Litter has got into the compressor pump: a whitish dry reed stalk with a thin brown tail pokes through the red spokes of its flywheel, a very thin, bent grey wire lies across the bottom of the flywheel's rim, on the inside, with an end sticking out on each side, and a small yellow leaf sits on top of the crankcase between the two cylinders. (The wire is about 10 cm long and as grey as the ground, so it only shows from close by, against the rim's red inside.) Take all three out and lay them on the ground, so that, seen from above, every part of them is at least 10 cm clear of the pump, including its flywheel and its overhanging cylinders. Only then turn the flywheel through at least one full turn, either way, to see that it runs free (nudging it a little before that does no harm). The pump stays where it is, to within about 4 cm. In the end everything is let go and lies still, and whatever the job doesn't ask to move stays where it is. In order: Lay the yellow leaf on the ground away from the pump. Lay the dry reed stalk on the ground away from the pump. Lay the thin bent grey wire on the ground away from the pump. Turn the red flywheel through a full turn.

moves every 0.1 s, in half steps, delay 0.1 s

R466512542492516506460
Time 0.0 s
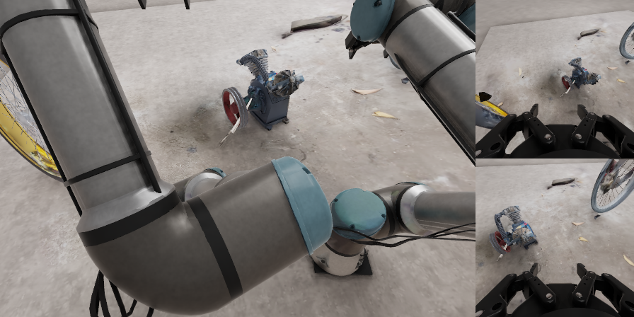C547 R585586425504588548600498495088 L459545406499586550600503497088

R435522584482534513460
R403532625473550517460
R383538652468560521490
R371542666465566523460
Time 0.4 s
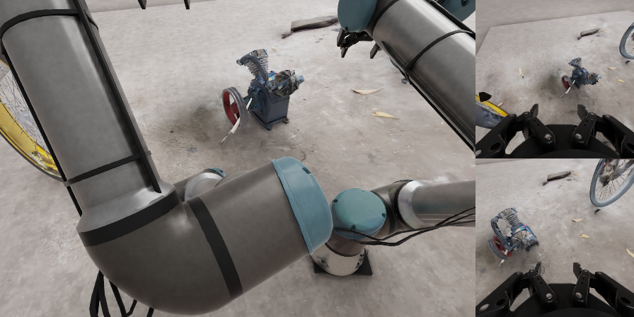C547 R577588436505592540598503481059 L459545406499586550600503497088

R366544672463568524460
R361546673463568524464
R360548674462570525464
R361548676462570525474
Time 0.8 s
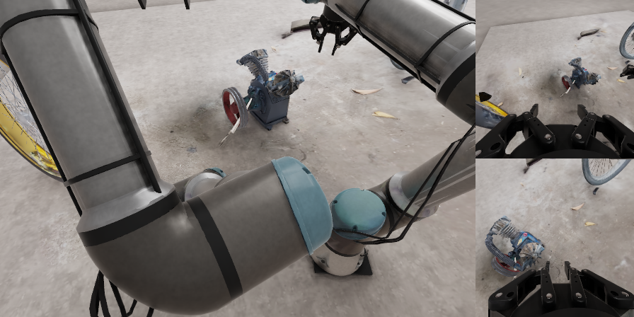C547 R561593456505597524588507454023 L459545406499586550600503497088

R359548677462570525488
R361550676462570525500
R361550676463570524500
R369560657466564522500
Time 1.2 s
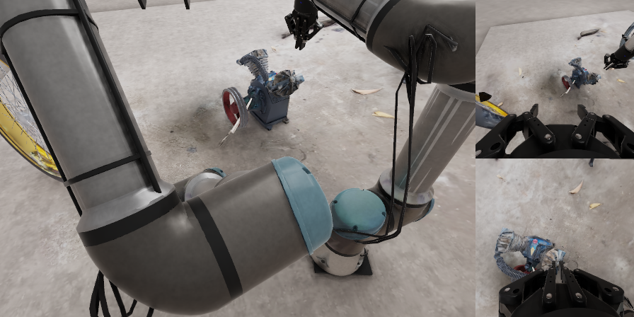C547 R544599477499600508570506429011 L459545406499586550600503497088

R379570640468558521500
R399590603475544516500
R417608570481532511500
R437620536488520507500
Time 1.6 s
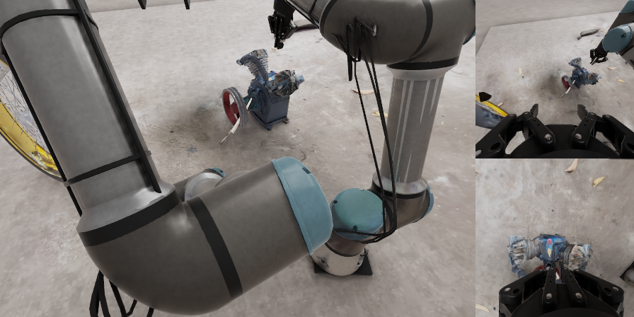C547 R530608493491600496552501415011 L459545406499586550600503497088

R449626512494512505500
R460618497497506502500
R470608490
R477584489
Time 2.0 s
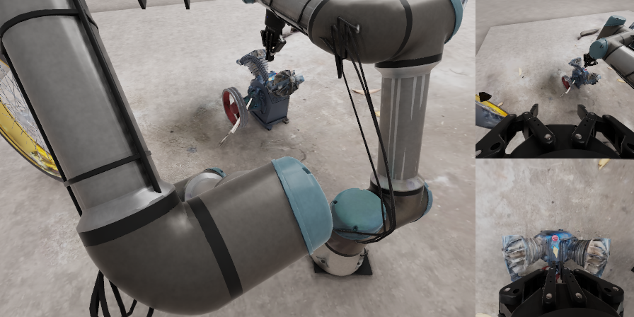C547 R524622494489599494548500412011 L459545406499586550600503497088

R484564492
R491540494
R495522496
R496512498
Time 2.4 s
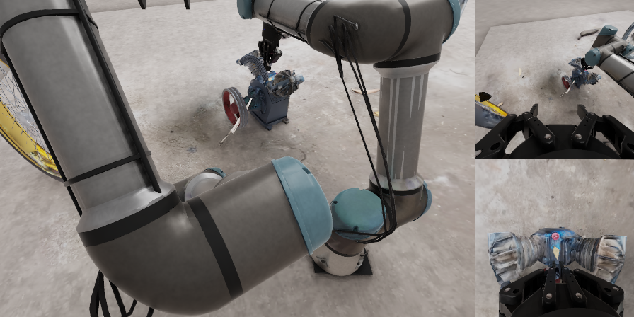C547 R523629494489599494548500412011 L459545406499586550600503497088

R497506500
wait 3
R495518496499502498500
R494534495
R492548493499504498500
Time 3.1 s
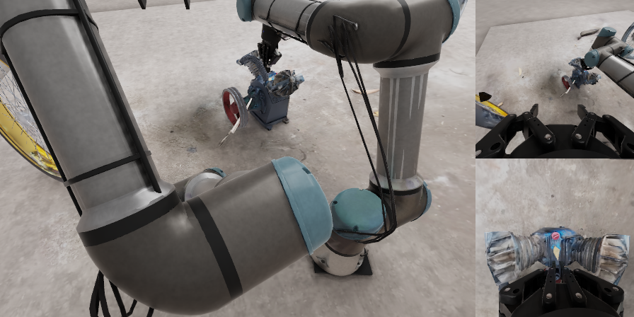C547 R522631493489599494548500412011 L459545406499586550600503497088

R492554493
R494552495
R495548496
R498538497
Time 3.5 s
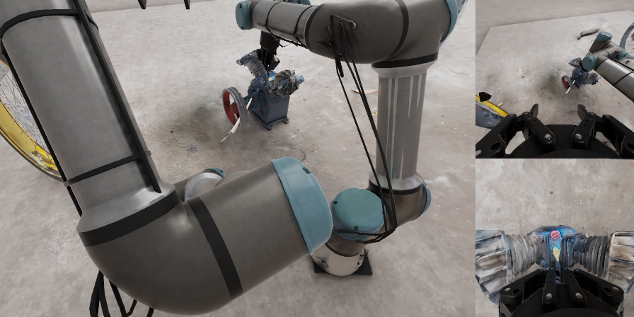C547 R521637492490599494547499411011 L459545406499586550600503497088

R499530498
R499520498
R500512500
R500506500
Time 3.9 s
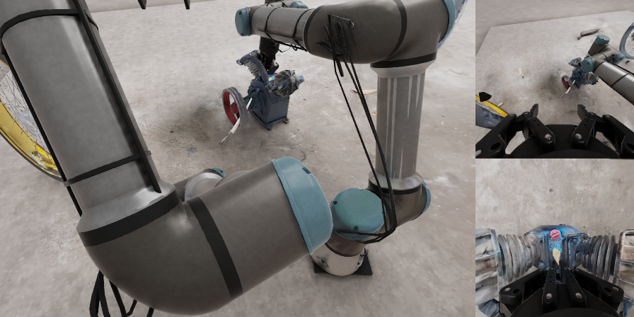C547 R521640492490599494546499411011 L459545406499586550600503497088

hold
hold
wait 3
R502502499500500500489
R502502499500500500489
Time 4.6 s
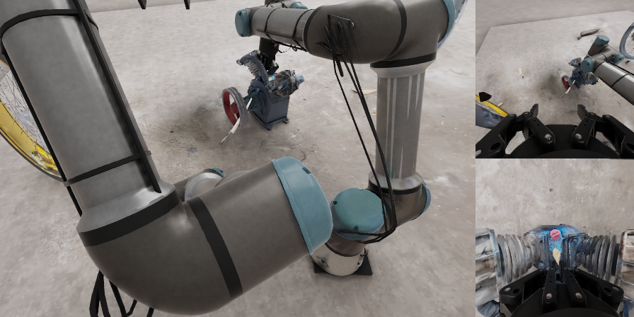C547 R521640492489599494546500411011 L459545406499586550600503497088

R502502499500500500489
hold
R503502500500500500495
R503502500499500498495
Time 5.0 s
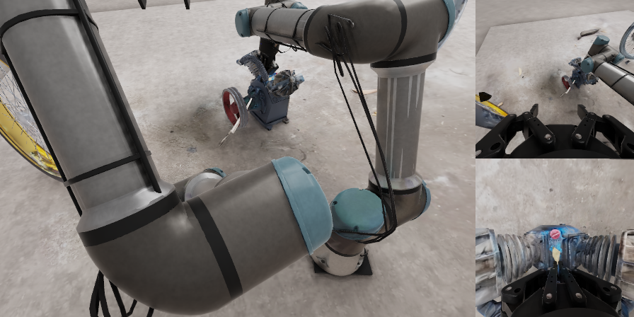C547 R521640492489599494546500411006 L459545406499586550600503497088

R503502500499500498495
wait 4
R503490500
R506478501
R511452505
R514430509
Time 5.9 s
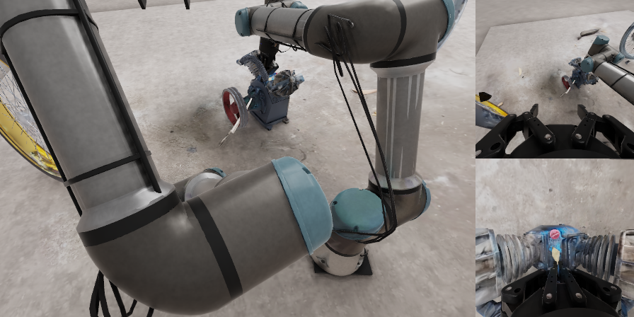C547 R521640492490599493546499411006 L459545406499586550600503497088

R517418510
R518414511
R516428508
R515442507
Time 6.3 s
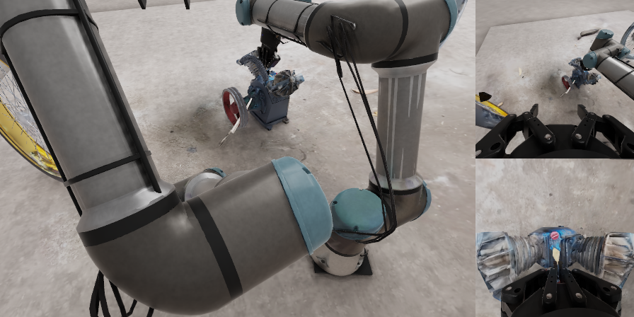C547 R523631493490599493546499411006 L459545406499586550600503497088

R511460505
R507472502
R506482501
R504488502
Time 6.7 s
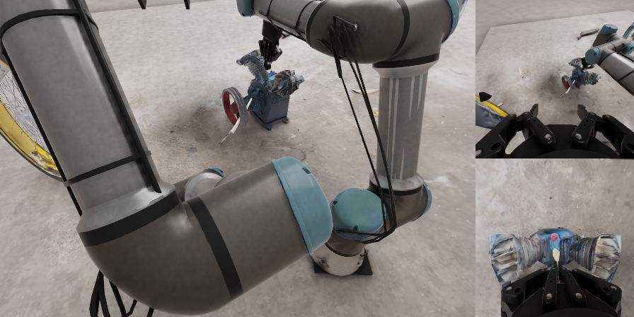C547 R523627494490599493546499411006 L459545406499586550600503497088

R504492502
R504492502
R503494500
R503496500
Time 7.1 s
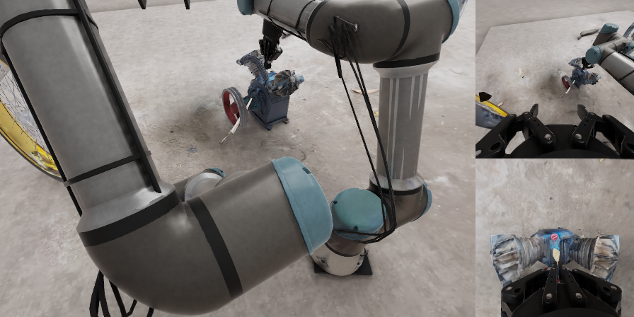C547 R524626494490599493546499411006 L459545406499586550600503497088

hold
hold
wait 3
R546486526
R593472553
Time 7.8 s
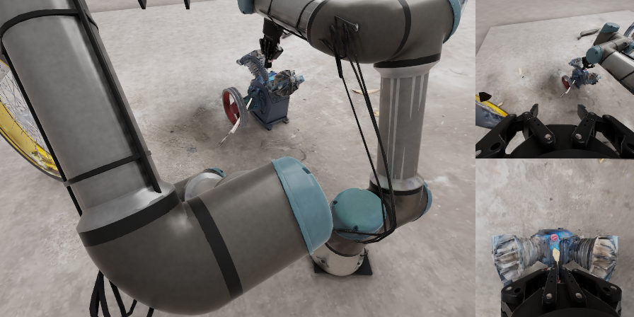C547 R524625494490599494546499411006 L459545406499586550600503497088

R639464569500500503495
R671466578
R692486556496500508495
R704506532494502509495
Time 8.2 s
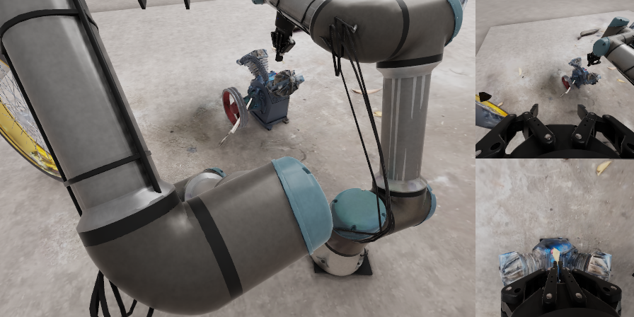C547 R541621502489599494546500411006 L459545406499586550600503497088

R711528505492502513495
R715544487492502516495
R716554474491500519495
R717564465490500520495
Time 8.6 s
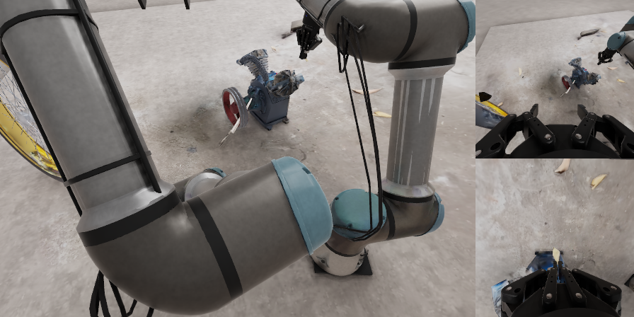C547 R567624503484598491546500411006 L459545406499586550600503497088

R703580463490500517495
R689594464492500516495
R658622469492500513495
R632648473495500511495
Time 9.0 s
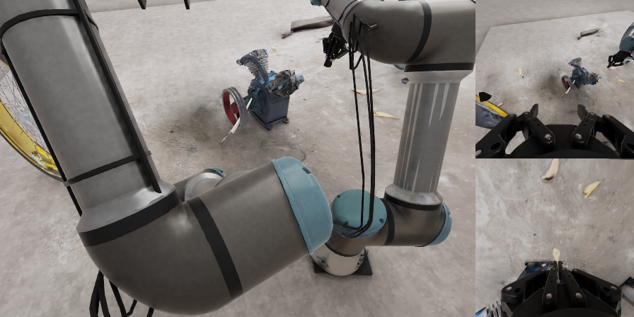C547 R591633499477597488546500411005 L459545406499586550600503497088

R598678478496500508495
R573702481
R554716483
R543722484
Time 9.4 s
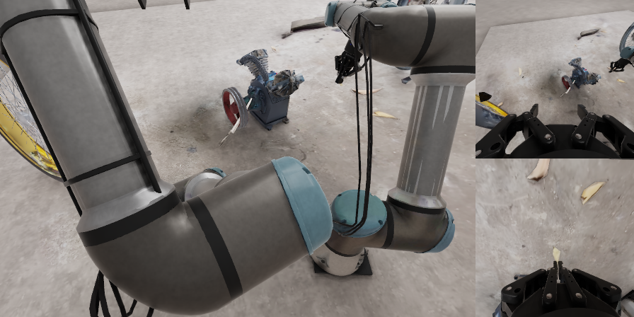C547 R602654497474596487546500411005 L459545406499586550600503497088

R529694486
R521666487
R511632492
R505610494
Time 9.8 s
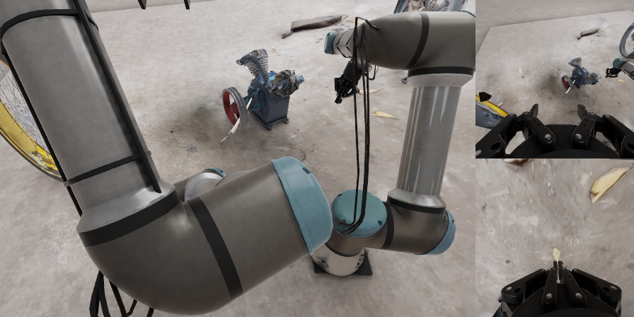C547 R606676496474596487546500411005 L459545406499586550600503497088

R502578496
R502552496
R500532497
R500518497
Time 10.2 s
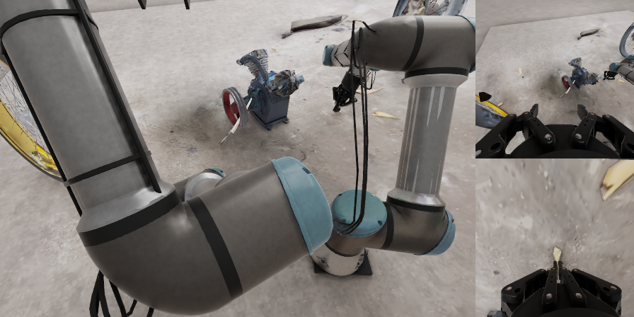C547 R606684495474596487546500411005 L459545406499586550600503497088

R500512497
R500508497
R500506497
R499504498
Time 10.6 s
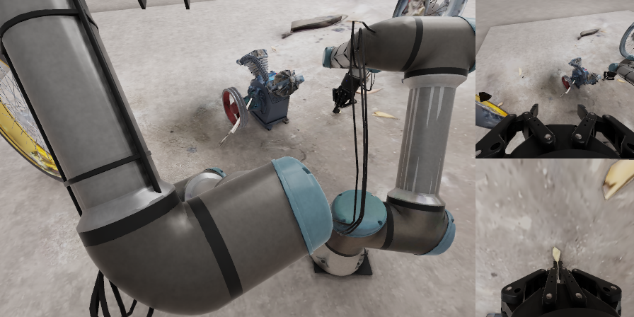C547 R606685495474595486546500411005 L459545406499586550600503497088

hold
hold
R500494500500500500520
R500490500500500500520
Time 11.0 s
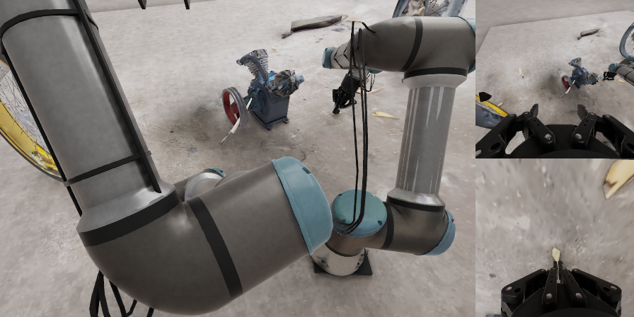C547 R606686495474595486546500411005 L459545406499586550600503497088

R500486500500500500520
R498482501500500500520
R500458503502500499510
R501434504
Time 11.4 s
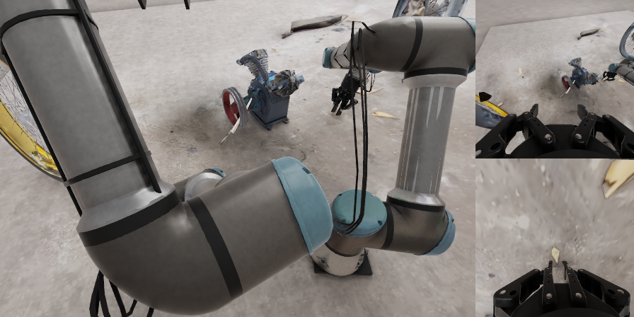C547 R606685494473595485546499411025 L459545406499586550600503497088

R503396508
R504366509
R507358510
R507358510
